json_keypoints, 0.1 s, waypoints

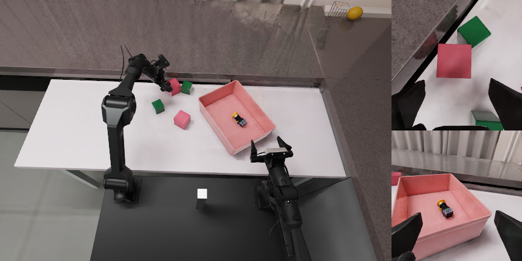R 177 -265 169, 97 13 -19, 15 -98 9, 100. L 510 176 97, 26 -37 -89, -81 -58 0, 88. Camera -178 21 933, 46 -1 -89, 3 -100 2
{"right": {"points": [59.9, -281.1, 192.1, 167.6, -206.3, 164.0, 185.6, -324.3, 174.4]}, "left": {"points": [478.4, 219.5, 203.9, 465.6, 144.0, 96.8, 553.7, 207.2, 96.6]}}

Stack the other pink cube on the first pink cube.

{"left": {"points": [481.4, 220.2, 213.6, 470.3, 140.9, 108.7, 559.6, 204.1, 108.6]}}
